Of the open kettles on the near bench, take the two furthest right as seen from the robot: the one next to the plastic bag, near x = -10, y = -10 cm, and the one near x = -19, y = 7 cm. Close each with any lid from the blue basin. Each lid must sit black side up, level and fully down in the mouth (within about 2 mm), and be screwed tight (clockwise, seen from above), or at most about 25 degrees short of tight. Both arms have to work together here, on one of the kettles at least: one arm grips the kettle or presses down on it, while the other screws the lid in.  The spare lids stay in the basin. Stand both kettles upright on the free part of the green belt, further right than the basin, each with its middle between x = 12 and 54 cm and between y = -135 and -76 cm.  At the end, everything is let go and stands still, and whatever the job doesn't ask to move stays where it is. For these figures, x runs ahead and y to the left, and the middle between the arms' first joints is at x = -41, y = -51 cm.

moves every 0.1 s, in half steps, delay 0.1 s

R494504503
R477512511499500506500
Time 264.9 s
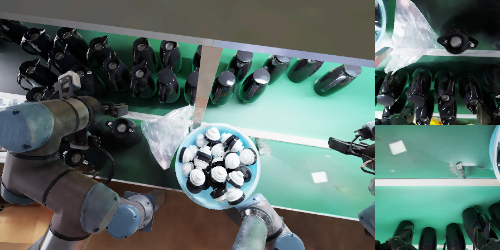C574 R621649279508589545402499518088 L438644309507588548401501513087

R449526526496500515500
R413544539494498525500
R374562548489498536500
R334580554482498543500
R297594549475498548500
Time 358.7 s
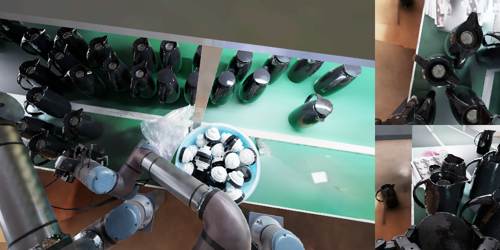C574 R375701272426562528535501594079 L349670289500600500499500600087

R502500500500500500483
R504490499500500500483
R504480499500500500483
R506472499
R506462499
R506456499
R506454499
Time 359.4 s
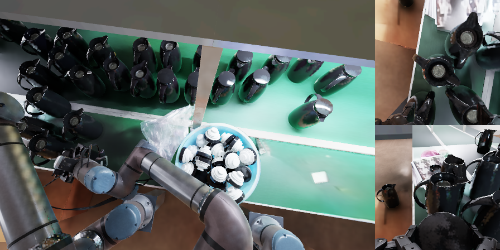C574 R376700272427562527535501594078 L349670289500600500499500600087

R506462499
R504470499
R502478500
R502484502
R500488502
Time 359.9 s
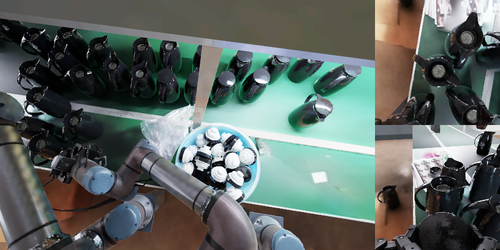C574 R376696271427563527535501594078 L349669289500600500499500600087

R500490502
R500492502
R500496500
hold
hold
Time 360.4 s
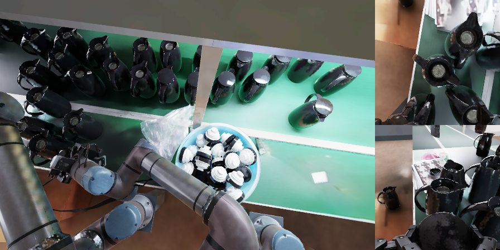C574 R376694271426562527535501594078 L349669289500600500499500600087

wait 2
R513486504
R549444517
R604386532
R665332539
R646354532
R685334524
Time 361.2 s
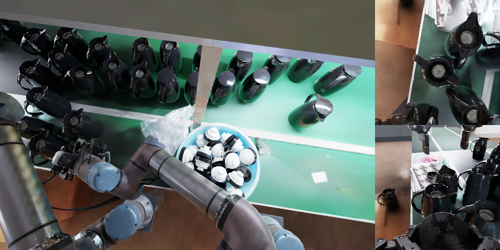C574 R386682275426562528535500593078 L349669289500600500499500600087

R711330508
R674368501
R686368489
R675390479
R648412477
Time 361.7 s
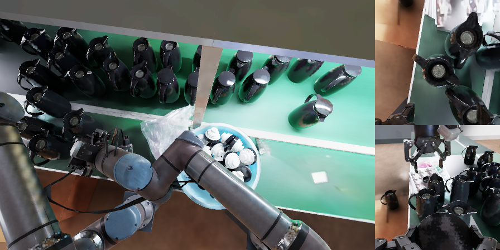C574 R414658277426562528535500593078 L349670289500600500499500600087

R606440479
R564468485
R535486491
R518496495
R508500497
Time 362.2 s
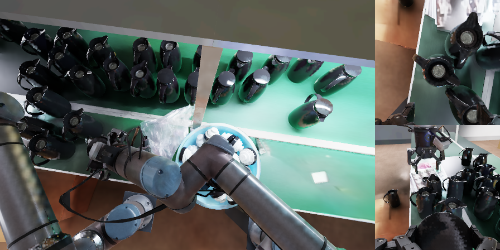C574 R429649275426562528535500593078 L349670289500600500499500600087

R504502497
R502504498
R500504500
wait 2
R511498506
R548488521502502498490
R605474539501504494490
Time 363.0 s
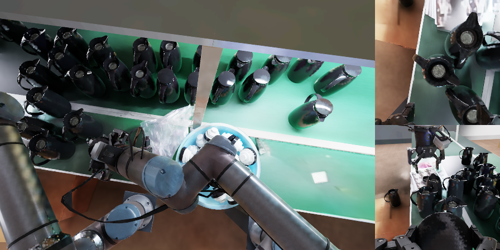C574 R430649274426562527535501594078 L349670289500600500499500600087

R669458554501508492490
R733448559501510490490
R698458544501508492490
R731458531499510492490
R756462510497512492490
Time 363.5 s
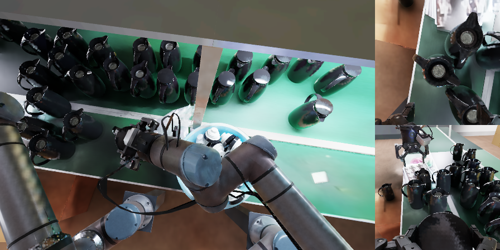C574 R455644282430565530539499592078 L349670289500600500499500600087

R708472502497510494490
R729476479497514496490
R732486455498516498490
R737496432498518502490
R724510413501522506490
